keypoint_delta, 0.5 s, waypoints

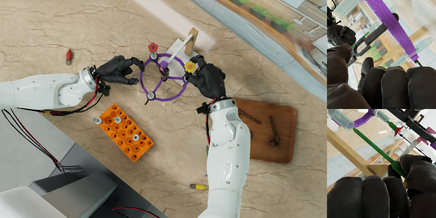R 79 1042 241, -90 21 38, -41 -14 -90, 9, tips -21 -122 185, -6 -143 192, -24 -119 109, -11 -114 98, 0 -120 88. L -75 1123 232, 89 -1 -46, 46 0 89, 26, tips -42 135 200, -33 162 194, -32 128 106, -16 126 95, -5 130 83. Camera 1292, 0 99 11, 100 0 0

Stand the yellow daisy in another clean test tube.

R500529499497499493504501508t500500500i500500500 L500500500502500504498500496t500500500i500500500
